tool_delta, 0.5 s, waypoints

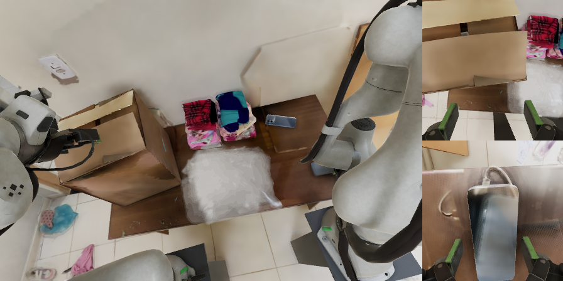R 374 977 370, 1 100 0, 14 -1 -99, 84. L -428 427 264, -11 88 47, 97 -1 24, 90. Camera 1003, -16 86 48, 98 18 0

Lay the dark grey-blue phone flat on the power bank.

R459412438500500515507
